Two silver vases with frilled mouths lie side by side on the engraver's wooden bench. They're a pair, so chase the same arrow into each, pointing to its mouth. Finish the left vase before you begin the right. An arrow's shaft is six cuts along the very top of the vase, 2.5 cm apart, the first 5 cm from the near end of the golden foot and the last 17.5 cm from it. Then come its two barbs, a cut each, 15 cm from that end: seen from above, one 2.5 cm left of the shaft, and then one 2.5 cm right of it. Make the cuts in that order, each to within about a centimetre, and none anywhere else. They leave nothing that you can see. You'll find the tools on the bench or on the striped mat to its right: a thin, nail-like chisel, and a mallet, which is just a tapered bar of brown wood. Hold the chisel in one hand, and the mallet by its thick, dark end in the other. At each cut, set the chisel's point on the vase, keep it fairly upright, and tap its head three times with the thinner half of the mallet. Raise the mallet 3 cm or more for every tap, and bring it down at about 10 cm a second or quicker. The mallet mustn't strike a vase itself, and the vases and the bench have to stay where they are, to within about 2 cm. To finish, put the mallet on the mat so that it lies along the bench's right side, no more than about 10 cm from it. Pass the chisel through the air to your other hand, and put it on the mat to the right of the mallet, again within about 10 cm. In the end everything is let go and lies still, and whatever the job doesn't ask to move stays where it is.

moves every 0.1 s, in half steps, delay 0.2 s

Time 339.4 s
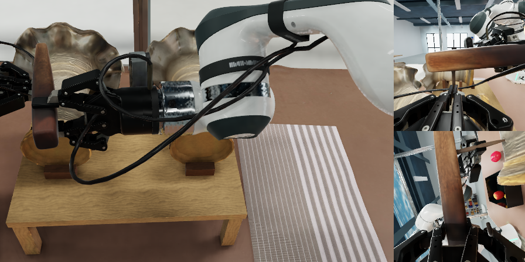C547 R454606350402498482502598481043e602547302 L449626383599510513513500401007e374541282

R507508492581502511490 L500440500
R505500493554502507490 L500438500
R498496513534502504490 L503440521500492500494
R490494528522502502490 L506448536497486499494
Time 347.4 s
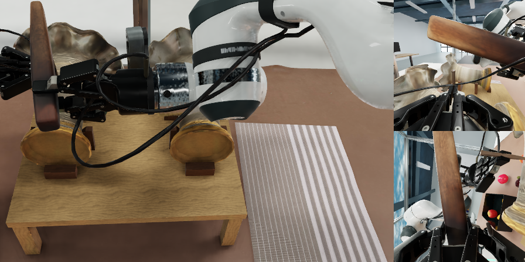C547 R452607361401500483497598519043e599552306 L448624395596511528528500404006e375542283

L497504504
L497504504
L499504503
L499504503
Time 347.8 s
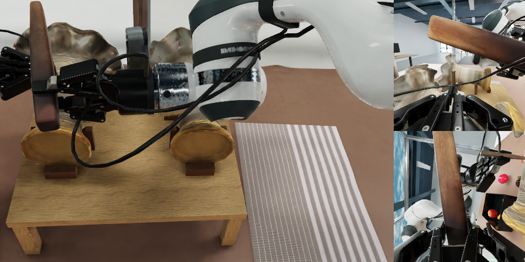C547 R452607361401500483497598519043e599552306 L448624395596510527527500404006e375542283

R500500500452500492490 L498502501
R500500500406500485490 L499498498
R500500500403500485490 L499498498
R500500500420500487490
R501504502497502499490
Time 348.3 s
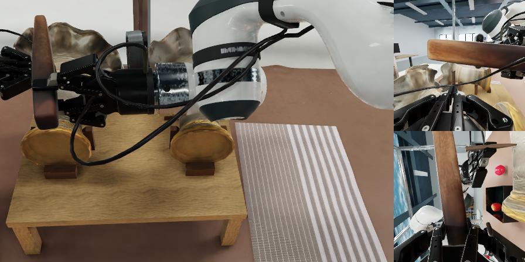C547 R452607361402500483502599487043e599552306 L448624395596510527527500404007e375542283

R504524498563502507490
R505530497593504511490
R505522497599504515490
R504514495558502507490
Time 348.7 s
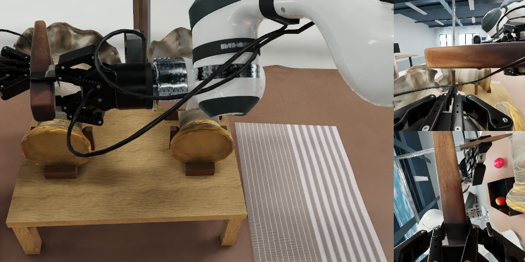C547 R451605361402499482499600498043e598552306 L448624395596510527527500404007e375542283

R504508495521502500490
R503504494456502490490
R504504495408502482490
R504504495405502481490
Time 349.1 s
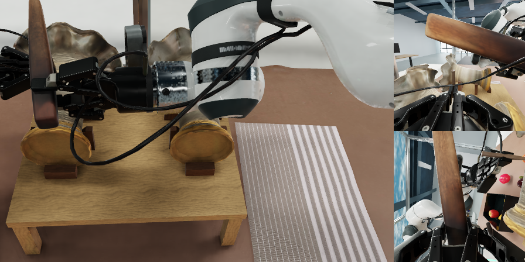C547 R451607361402499482497599514043e598553307 L448624396596510527527500404007e375542283

R504504495423502485490
R504504495502502499490
R508520493565504506490
R510526493593504511490
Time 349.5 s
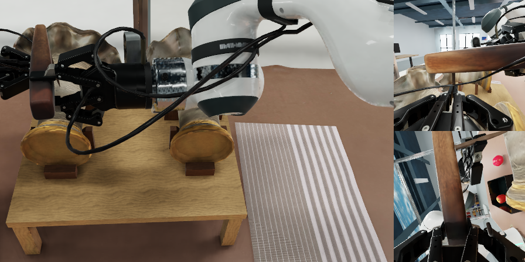C547 R451604362402498482502598478043e598553307 L448624396596510527528500404007e375542283

R508520493595504512490 L502500495
R508514493556504506490 L502500495
R508510493518504499490 L502500495
R508510493455502488490 L502500495
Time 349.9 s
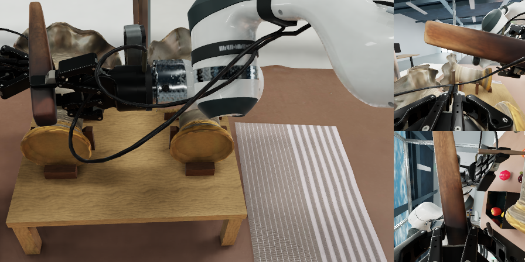C547 R451606362402499482495598519043e598553307 L447624396595510528528501404007e375542283

R508508493407502480490 L502500495
R508508493404502479490 L502500495
R508510493420502482490 L502500495
R508510493501504497490 L502500495
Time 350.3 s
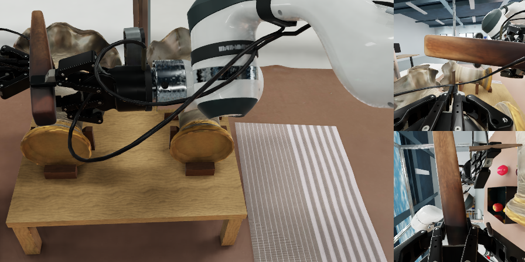C547 R451606362402499482501599487043e598553307 L447624396595510528528501404007e375542283

R510522493565504506490 L503500496
R511522492584506509490 L503470496
R511510494583504510490 L503440496
R509504495555504504490 L504438498
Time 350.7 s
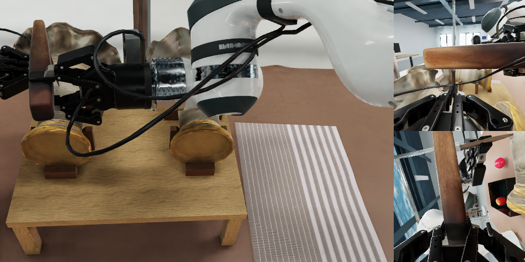C547 R451605361402498481498600498043e598553307 L447624395596511527527501404007e375541282

R508500514533504502490 L506442524498492496494
R506498531521504500490 L508458544498486496494
R503494539515504499490 L511472553500484496494
R499498532506504499490 L512488548501488493494
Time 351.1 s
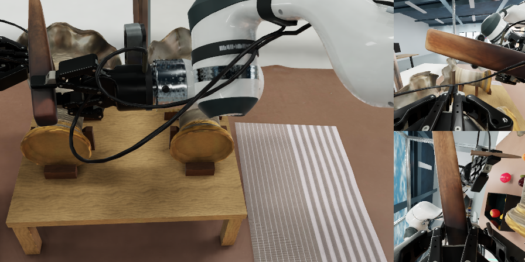C547 R451606363402499482496598519043e598553307 L447618396595513529529501404007e374540280

R496504518499502498490 L511498537501492493494
R495510507494502497490 L508506532500494491494
R495508503495502498490 L508504532500494491494
R496504502 L508500532502494492494
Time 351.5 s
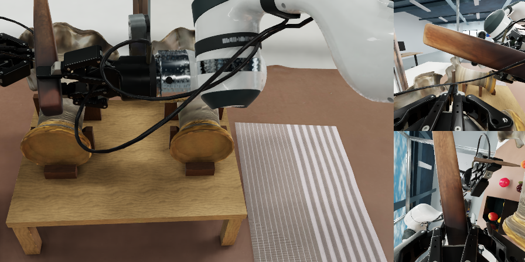C547 R452605367402500483496598520043e598554308 L447619398594514532532501405007e375540279

R496500502 L509494529502496492494
R496498502 L509488529504496491494
R496498502 L506494528504496491494
L505498529504496491494
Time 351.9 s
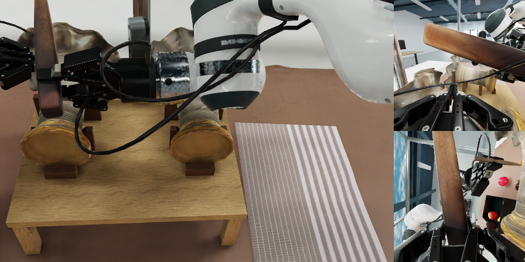C547 R452606367402500482496598519043e598554308 L447621399594514532532500405006e375540280

L503506523503498494494
L503510521506498494494
L500508521506498494494
L499506519506498494494
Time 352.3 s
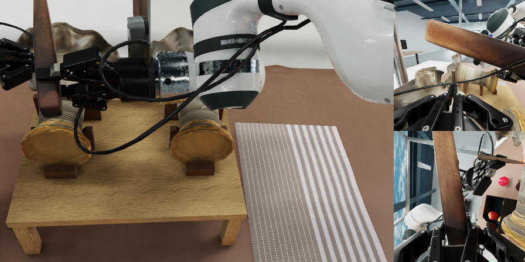C547 R452606367402500483497598519043e598554308 L447622399593513533534499406006e375541281

L499500519505498493494
L499498519506498494494
L499498519506500494494
L499498519504500495494
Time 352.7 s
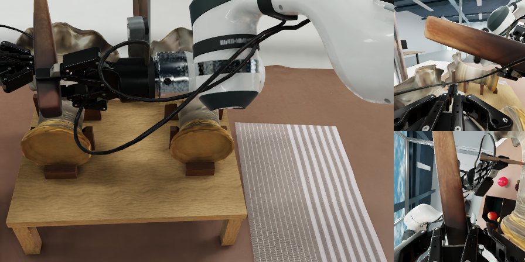C547 R451606367401500483497598519043e598554308 L447623400593513533534499406006e375541282

L499498519503500494494
L498500517503498494494
L499500514
L499502510
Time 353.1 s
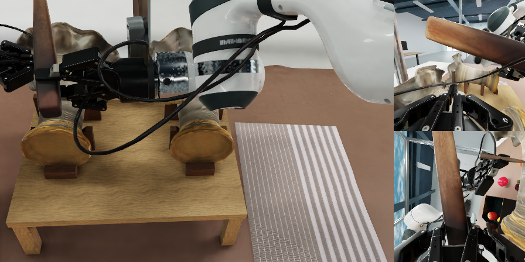C547 R451606367401500483497598519043e598554308 L447623401594511534534499406006e375542283

L498504505
L498504501
L498504501
L497504499
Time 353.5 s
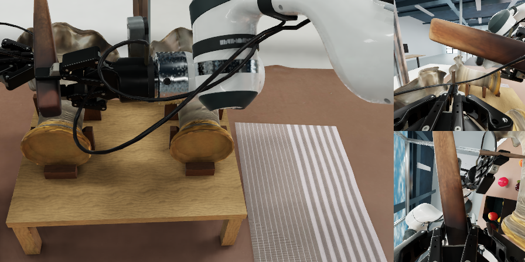C547 R451606367401500483497598519043e598554308 L447622402594509534534500406007e375543284

R500500500454500491490 L498502501
R500500500406500483490 L498498501
R502500499405498484490
R502500499423498487490
R503504501500498500490
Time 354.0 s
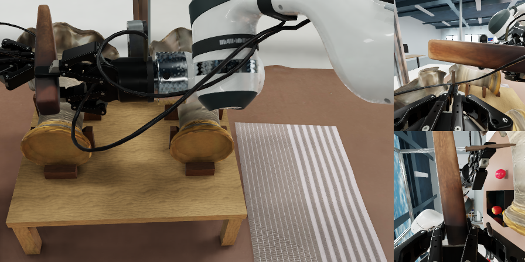C547 R451605367401500484502599487043e598554308 L447622402594509534534500406007e375543284

R507526496565500506490
R507532492593500511490
R507524492598498513490
R506516490558498507490
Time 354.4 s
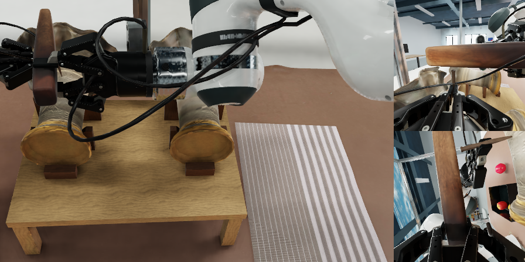C547 R451604368401499484499600499043e598555309 L447622402594509534534500406007e375543284

R506510490521498500490
R506508490456496490490
R506508490408496482490
R506508490405496481490
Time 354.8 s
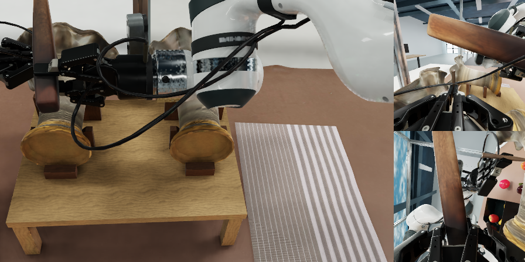C547 R451605368401499484496599515043e598555309 L447622402593509534534500406007e375543284

R506510490421496484490
R506510490501498497490
R508522486565498506490
R510528485594498510490 L500500496
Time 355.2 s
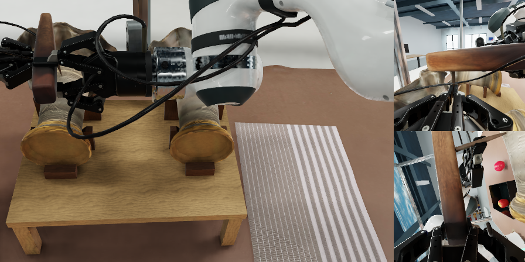C547 R450602369401498484501598478043e598555309 L447622402593509534535500406007e375543284

R508522486597498511490 L500500496
R509516488557498505490 L502500495
R508514486520498498490 L502500495
R508512486456496490490 L502500495
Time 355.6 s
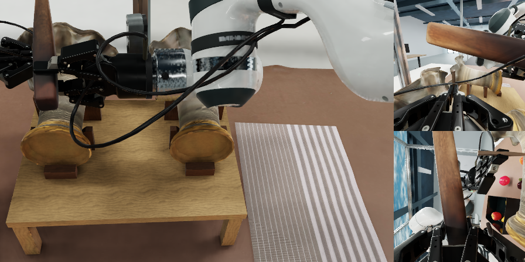C547 R450604368401498484495598519042e598555309 L447622403593510535535500406007e375542284

R508512486407496480490 L502500495
R508512489405496481490 L502500495
R508512489422496483490 L502500495
R508512489501498497490 L502500495
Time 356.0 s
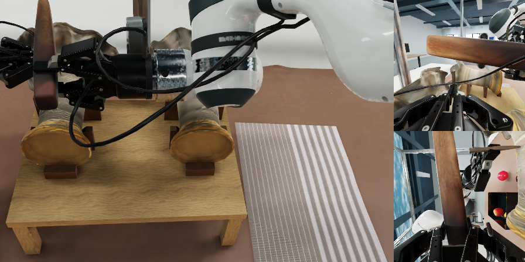C547 R450604368401499484500599488042e598555309 L447622403593510535535500406007e375542284

R511524487565498506490 L503500496
R510524485586498508490 L503470496
R509512488582498508490 L504440498
R509508488555498504490 L504438498
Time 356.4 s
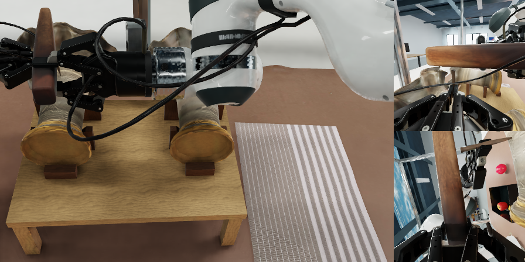C547 R450604368401498484498600499043e598555309 L447622402593510535535499406007e375542283

R507502508534498500490 L506442519502496499494
R504496525520498498490 L508456539502490499494
R502494533514496497490 L511470546502488499494
R499500523507496496490 L510488540503492496494
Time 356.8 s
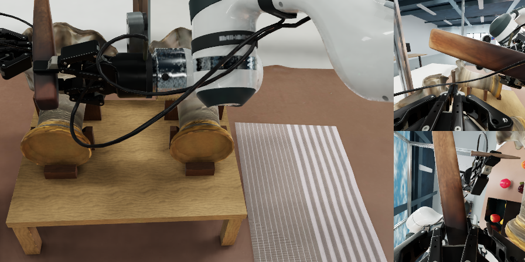C547 R451603370401498485495598519043e598555309 L446616403592511537537500407007e375540281

R496512509500494496490 L510500531503494496494
R495520496496492493490 L507508526503496494494
R495520491496492493490 L507506526503498494494
R497516490499492494490 L508502523503498494494
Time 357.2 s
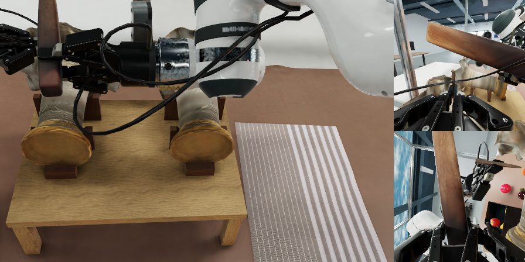C547 R451602374401497487495598519043e597556310 L447617405591513540540499408007e375540280

R498512492502492495490 L510496522506498494494
R498510492503492494490 L508490523506498494494
R500510491504492495490 L507496521506500494494
R498508492503494496490 L504500520506500494494
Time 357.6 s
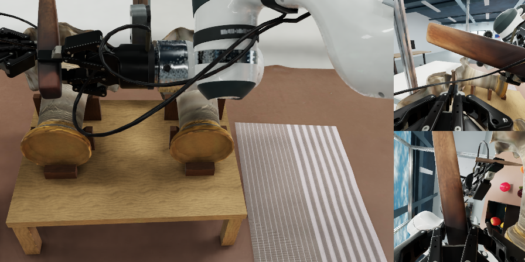C547 R451603374401498486496598517043e597557310 L447618406591513540540498409007e376541281

R499506494 L503506519507500496494
R500504496 L501510518507500496494
L500510516507500496494
L499508514507500496494
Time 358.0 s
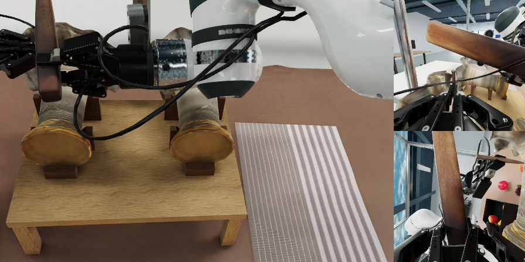C547 R450604373401500484497598518043e597557310 L446620406591513540541498409007e376541282

L499502514508500493494
L499498514509500495494
L499498514507500496494
L499498514507500496494
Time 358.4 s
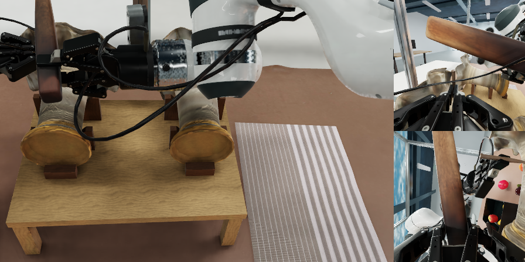C547 R451604373401500483497598518043e596557311 L447621406591513540541498409007e376542282

L498498513507500496494
L498498513507500496494
L498498513504502495494
L498498513
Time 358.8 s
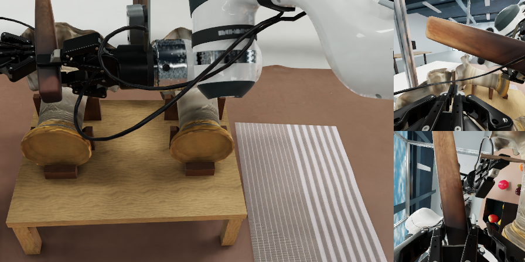C547 R451604373401500483497598518043e596557311 L447621406591512541541499409007e376542283

L497500511
L498500508
L498502505
L497502504
